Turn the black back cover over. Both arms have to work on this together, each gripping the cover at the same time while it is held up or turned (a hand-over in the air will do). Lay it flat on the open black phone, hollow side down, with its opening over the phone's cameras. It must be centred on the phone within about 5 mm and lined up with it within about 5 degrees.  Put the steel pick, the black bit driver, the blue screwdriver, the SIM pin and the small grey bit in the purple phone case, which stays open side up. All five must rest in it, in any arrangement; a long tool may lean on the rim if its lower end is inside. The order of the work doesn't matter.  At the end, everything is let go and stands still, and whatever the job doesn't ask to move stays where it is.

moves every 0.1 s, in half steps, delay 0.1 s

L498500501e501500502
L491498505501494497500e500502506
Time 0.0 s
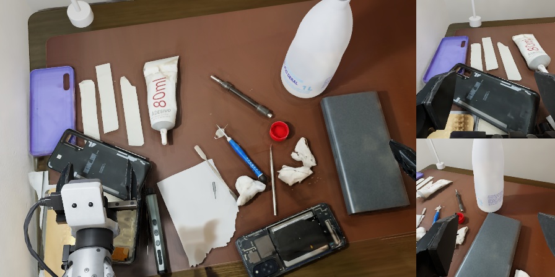C571 R566632299448530580584505553080e575635224 L458653293492528596600502508080e471648205

L480498511503486495500e500504513
L469500514502478493500e500504519
L462502519503474491500e502506525
L456502518502468487500e502506531
L449506518501462485500e501506535
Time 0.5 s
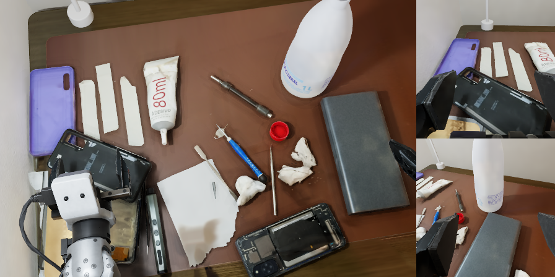C571 R566632299448530580584505553080e575635224 L453653297481526594598498521080e471648209

L449508518498460482500e500504540
L449514516496458480500e501504544
L452516513495456477500e505502547
L457522510492456475500e505500547
L464524505490458474500e505498549
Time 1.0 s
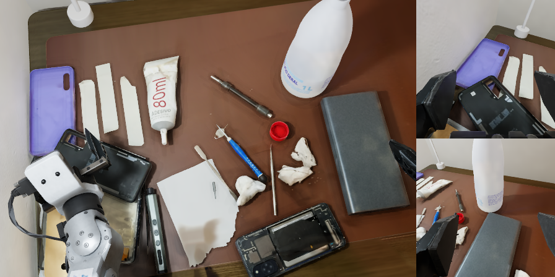C571 R566632299448530580584505553080e575635224 L442653301455531584585485551080e472649218

L472526503486460475500e505496549
L480528502483462474500e505494549
L490528501483464472500e505490549
L499526498481468473500e505490547
L508524498479472475500e506488544
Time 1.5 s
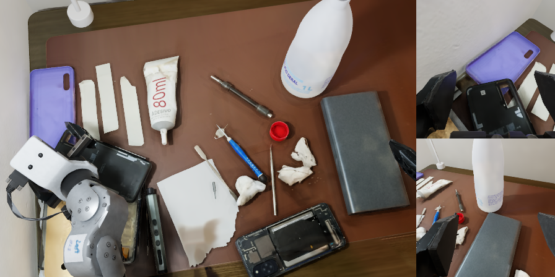C571 R566632299448530580584505553080e575635224 L436658302440548563561477576080e473648229

L514520498478478478500e505486542
L518516498481482479500e506486538
L520512498481486481500e507486534
L520508498482488483500e505486530
L521504500485492486500e504488526
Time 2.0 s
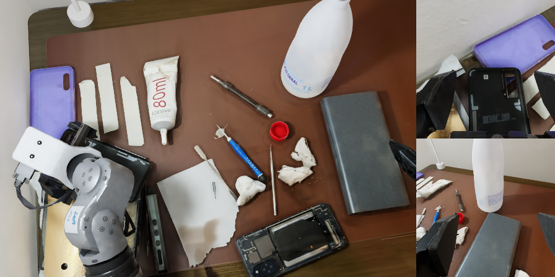C571 R566632299448530580584505553080e575635224 L438662300439566544543481588080e474645237

L517502501489496491500e502490520
L514498504494498494500e502494512
L510496505e501496508
L507494508
L505494509
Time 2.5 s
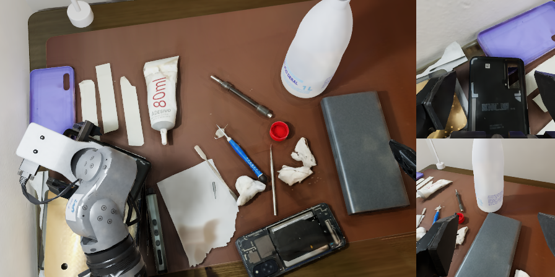C571 R566632299448530580584505553080e575635224 L440663299441572536538485591080e475644240

L505494509
L505492509
L504494507
L504496505
hold
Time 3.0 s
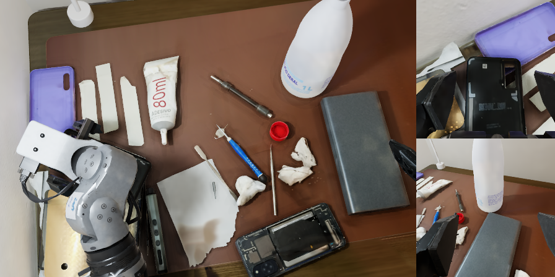C571 R566632299448530580584505553080e575635224 L441662300442572537538484591080e475644241

hold
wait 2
R493504490497496497500 L498508501499502496500
R485506480492490494500 L499514503498504494500
R481510473489486491500 L496520501498502494500
R478508471489484493500 L496524501
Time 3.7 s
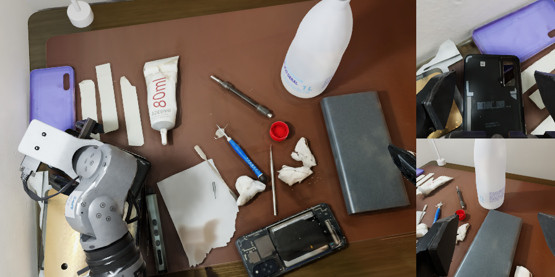C571 R565633298447533578584505555080e576634223 L441664301444574538540484590080e475644241

R476508472489484493500 L496522499
R476510472489484493500 L492522496
R483506480494488496500e505492490 L492512496e501502496
R485506480494488496500 L494508502
R484508478492488494500 L498506507
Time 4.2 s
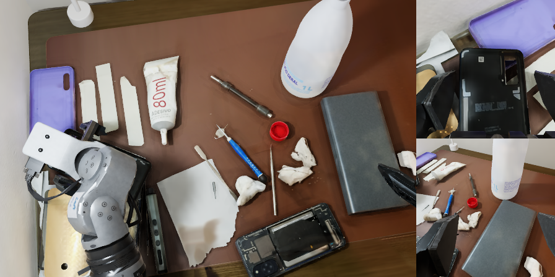C571 R561635292441541570578504563080e578632220 L442668301446575538540483590080e474644240

R481510473489484493500 L500512506492500507500
R480512471490484495500 L499516503484500509500
R482512470490484495500 L496518499480500511500
R483512472490484495500 L492518494478498511500
R483512472491484492500 L491512492486498509500
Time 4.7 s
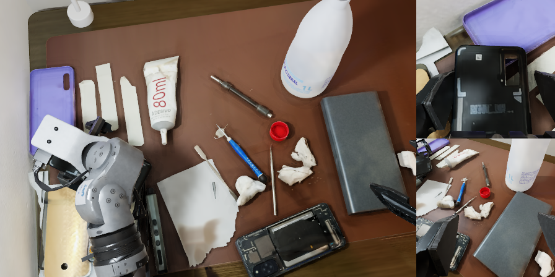C571 R557637287437548561571505570080e579629218 L443671303444576532542492591080e475643243

R483512472491484492500 L490504495494498506500
R485512471491484492500 L491498497
R486512471489484493500 L491498497
R488514470489484493500 L491496499499498504482
R487512473489484493500 L491496499499498504482
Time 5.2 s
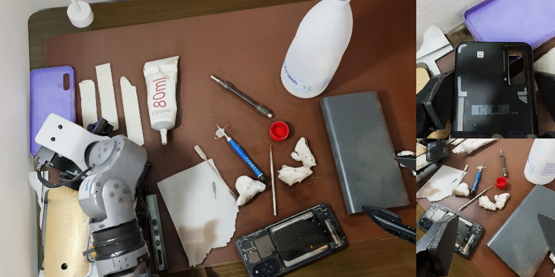C571 R554640281432555549562507578080e581626216 L443672302442576529542497591077e475642244

R487512473491484492500 L493492498501498504490
R488512470491484492500e515472489 L497486499501498502490
R490514470489484493500e515468487 L494474502501500502490
R486510471490484495500 L491468505
R488508476492486496500 L488466508e509488520
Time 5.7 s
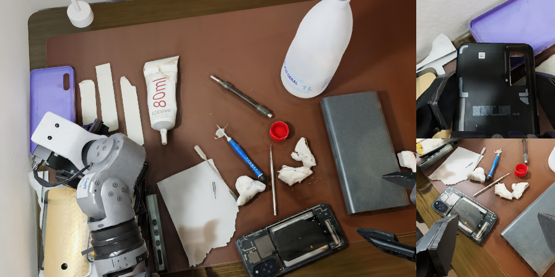C571 R551643274431562536553510584080e584622214 L441669302440575528541499591073e474642244

R491508478492488496500 L487470506e511486520
R494506481493490498500 L486474502
R498504486495494497500 L489484499
R500504494e509480495 L494488502
R501502496e509478495 L494486502
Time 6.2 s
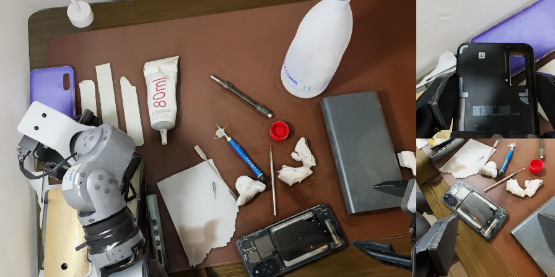C571 R550644271430565528547512588080e585620214 L439664303441575528541498591073e475639248

L493482504e511490513
L493482504e513488515
L492484502
L494490500
L501494502
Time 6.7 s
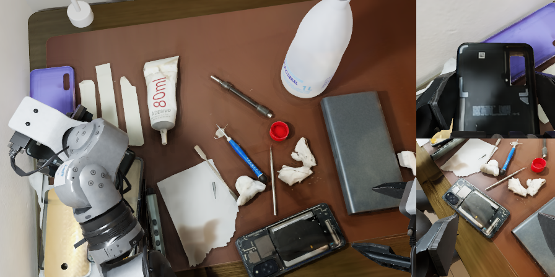C571 R549644270430566527546513588080e586617213 L437661303440575528541499591073e476638250

L501494502
L501494504
L501496504
L501496504
L503496503
L503496503
hold
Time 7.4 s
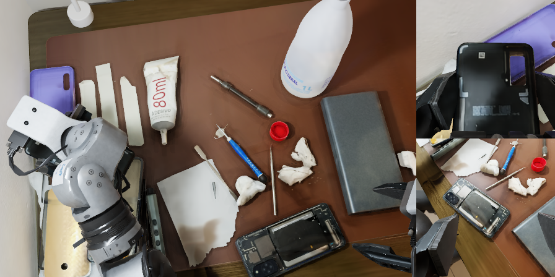C571 R549644270430565527546513588080e586617213 L437660304441575528541498591073e476637250

hold
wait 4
R497496511499502511500 L509496522511510494490
R493492523500506521500 L518492543521520487490
R488490529498508528500 L528488554528528483490
R485492526497508530500 L531486557530530482490
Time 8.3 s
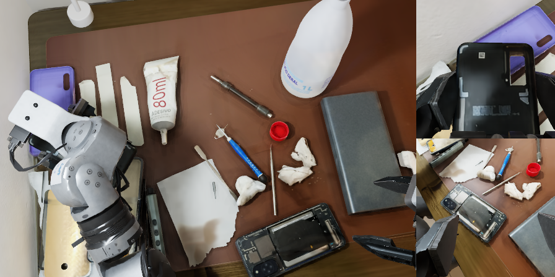C571 R549643273426560530548515587080e586619215 L439659308446575538547490588073e476637250

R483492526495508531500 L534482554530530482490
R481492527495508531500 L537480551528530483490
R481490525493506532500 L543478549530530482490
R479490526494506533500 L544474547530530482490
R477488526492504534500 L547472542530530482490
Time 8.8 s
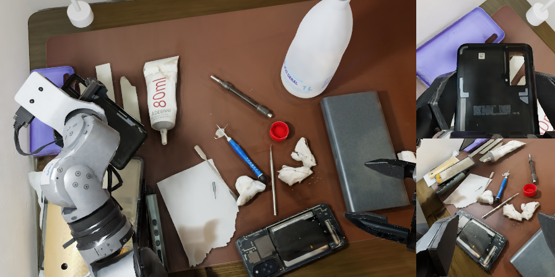C571 R546640280416543534548527583080e584625220 L447655320466569564562465570073e473637250

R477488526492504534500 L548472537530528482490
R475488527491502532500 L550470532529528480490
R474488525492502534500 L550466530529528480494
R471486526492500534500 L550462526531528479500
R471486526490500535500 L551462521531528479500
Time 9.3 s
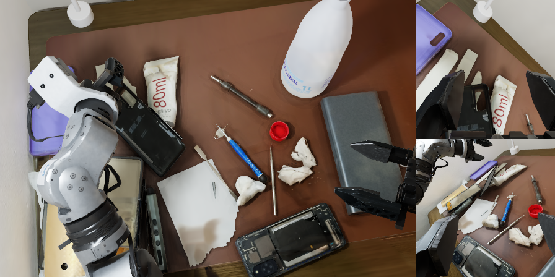C571 R542637287410523536543542580080e581630226 L458648328491555583569444545063e472637250

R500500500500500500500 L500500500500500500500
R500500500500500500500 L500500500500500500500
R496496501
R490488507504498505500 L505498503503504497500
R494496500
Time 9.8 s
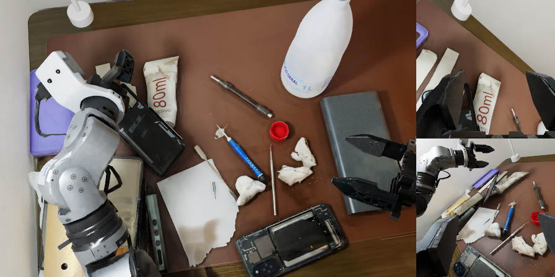C571 R541637289409517538541546578080e580631228 L462645329498550586570439537063e472637250

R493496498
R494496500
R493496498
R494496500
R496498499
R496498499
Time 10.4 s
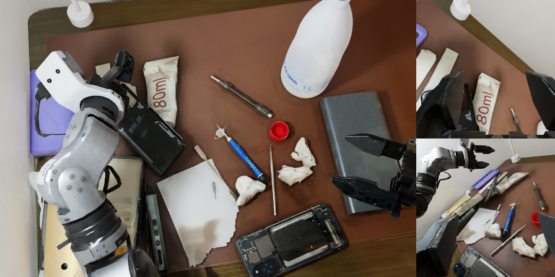C571 R541636289409517537541547579080e580631228 L462645329499550586570439536063e471637250

hold
hold
hold
hold
R478506517487502506460 L500500500500500500517
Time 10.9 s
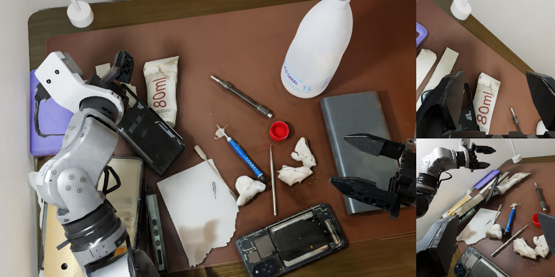C571 R540636289408516537540547579080e579632229 L462645329499550586570438537063e471637250

R458512534472504511460 L500500500500500500517
R444522541460504513472 L500500500500500500510
R439532539455502510491
R459528522468502506500
R455528517470498503500
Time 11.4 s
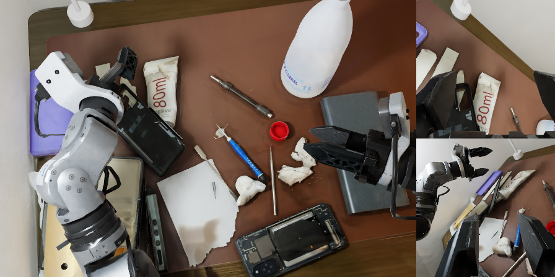C571 R530638297408516535537564568038e575635239 L462645329499550586570438537079e471637250

R445530520469496502500
R445524520471494501500
R443530512470494497500
R436532510471490495500
R436528510473490494500
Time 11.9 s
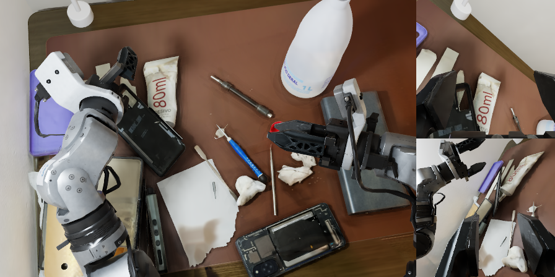C571 R518643301407522528535577554038e568637249 L462645329499550586570438537079e471637250

R434534504474488490500
R429538502474484485500
R435534500478484484500e472484545
R446536494481484481500e481480538
R450528489486484483500
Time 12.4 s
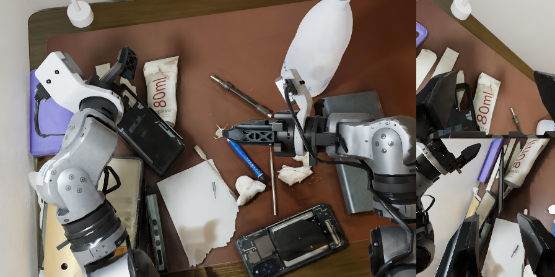C571 R504649303407534514537582543038e559636259 L462645329499550586570438537079e471637250

R453522492491486486500
R460518492494488487500
R470518493495488485500
R477516495498490486500
R482514495500490487500e497484518
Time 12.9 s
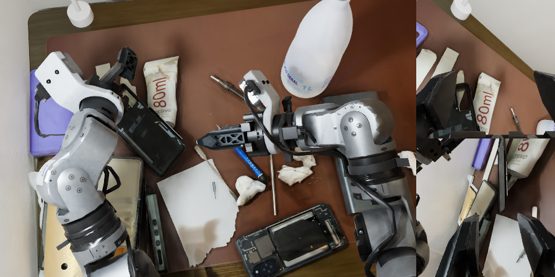C571 R496654301410544503541581542038e554633264 L462645329499550586570438537079e471637250

R482512495501492489500e501484516
R480506496499492492500
R477504495499492492500
R483504499501494491500
R487500498501494496500
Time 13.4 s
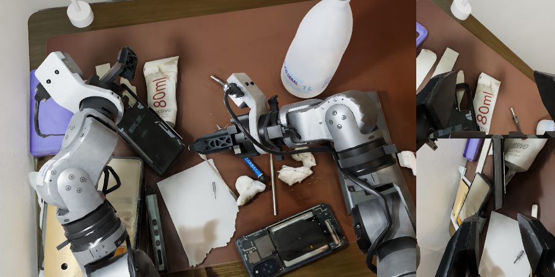C571 R493657300414551498546578543038e553630267 L462645329499550586570438537079e471637250

R494498500
R496498501
R497494503
R497494503
R497496503
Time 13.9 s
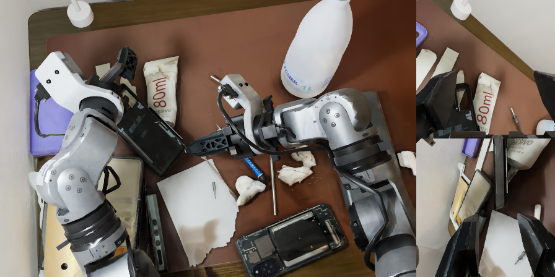C571 R492658299415553496546577544038e552630268 L462645329499550586570438537079e471637250

hold
hold
hold
hold
R490506501
R482512502
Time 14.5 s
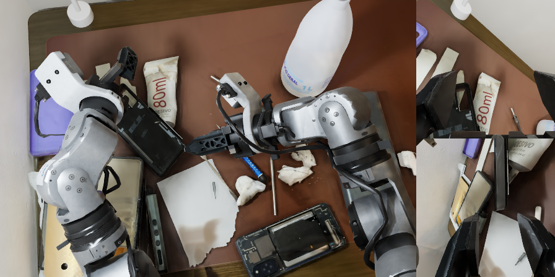C571 R491657300415553497546577544038e552630268 L462645329499550586570438537079e471637250

R475518502
R475520500
R475520500500502500500
R475520500
R473518500
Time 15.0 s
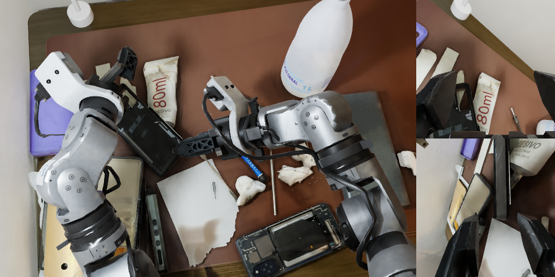C571 R486661300415553497546577544038e549630269 L462645329499550586570438537079e471637250

R475520502
R484512501
R493508498
R497502497
R497500497
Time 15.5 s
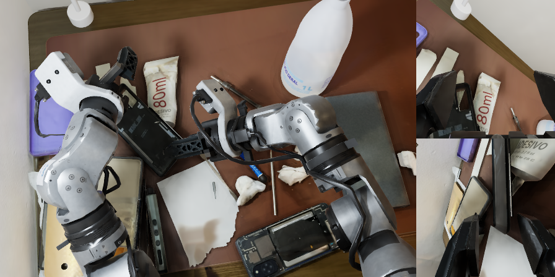C571 R483664300415553498547577544038e546630269 L462645329499550586570438537079e471637250

R497502497500500500462
R497500497500500500462
R497500499499500498477
hold
hold
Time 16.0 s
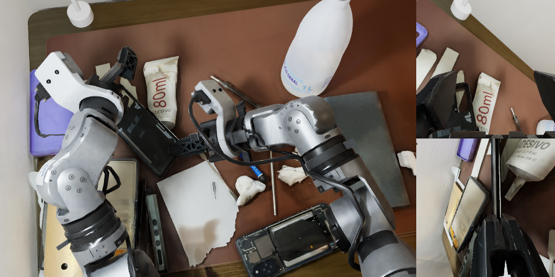C571 R483664300416553497547576544004e546630269 L462645329499550586570438537079e471637250

hold
R500492500
R500484500
R501474504
R504468507501500502496
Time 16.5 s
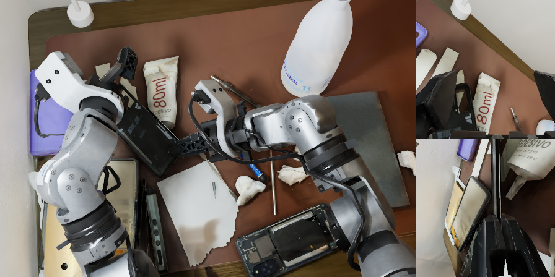C571 R483663300416554497548577543004e546630269 L462645329499550586570438537079e471637250

R507466515501506508496
R507466521502510512496
R505472523500512515496
R505482523500514515496
R504486524501516516496
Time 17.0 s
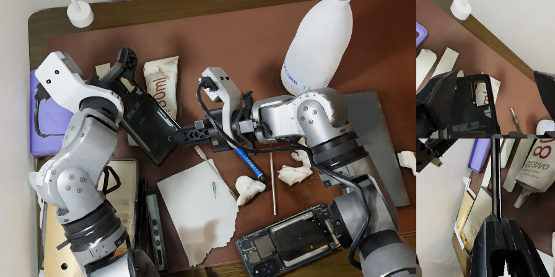C571 R484656303412548502545580541004e547630269 L462645329499550586570438537079e471637250

R503486522501514516496
R499484517500510515496e511502496
R499486515500510513496
R502492514499510511496
R502494514499510511496
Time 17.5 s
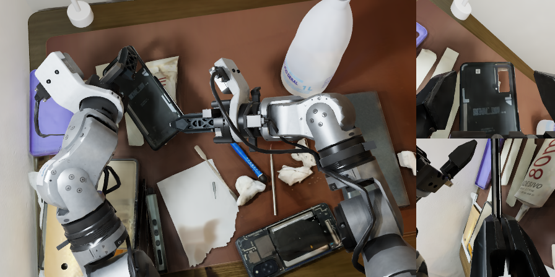C571 R484653308408539511540584537004e548631268 L462645329499550586570438537079e471637250

R501494510499506509496
R500496506500504506496
hold
hold
hold
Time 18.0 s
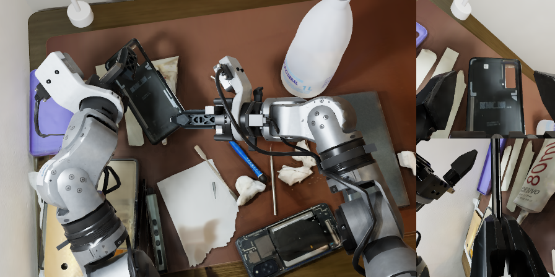C571 R484653309407535514538585536004e549631267 L462645329499550586570438537079e471637250

hold
L503504503502502499500
L508508506503504497500
L509512508503506497500
L509514508503506497500
L509516510
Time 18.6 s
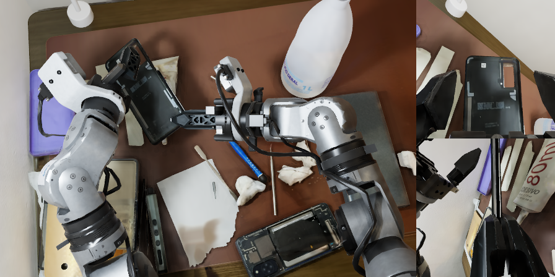C571 R484653309407535514538586536004e549631267 L463646330503548588569436533079e471638249

L509520510
L509520510
L511520507
L513512508
L517504507
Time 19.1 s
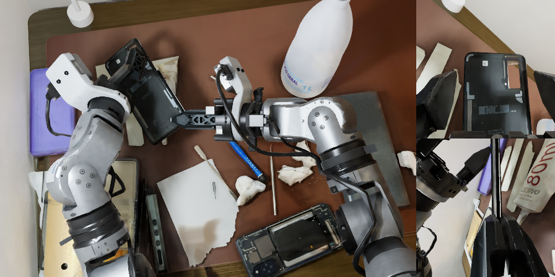C571 R484653309407535514538586536004e549631267 L465650332504548588569435532079e471638249

L515504508496500508500
L514506510492498515500
L509508508492498515500
L508510506492498515500
L506512504490498516500
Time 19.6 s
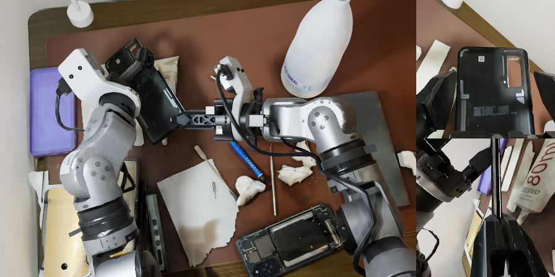C571 R484653309407535514538586536004e549631267 L467652333500551586572441535079e472637250

L506508504494498513500
L503502503498500507500
L503498503
L503498503
hold
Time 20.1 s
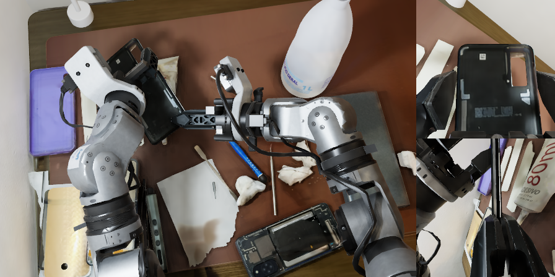C571 R484653309407535514538586536004e549631267 L467654334497554584575446538079e473637251

L503496501501500502483
L503496501501500502483
L501498502501500502490
L500498500500500500490
L500498500500500500490
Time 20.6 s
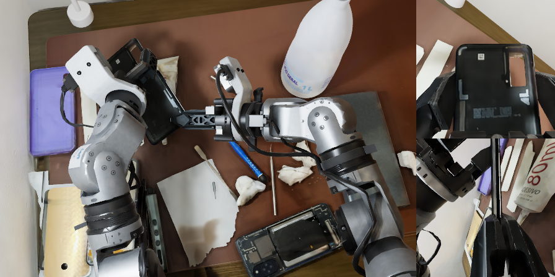C571 R484653309407535514537586536004e549631267 L468653334496554584576447537073e473636251

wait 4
R500500500499500498522
R500500500499500498522
R500500500500500500515
hold
hold
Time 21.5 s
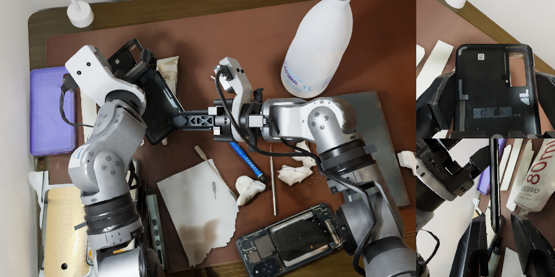C571 R484653309407535514538586535025e549631267 L468653334496554584576447538073e473636251

hold
hold
R518492498
R538486494
R560480489
R571476486
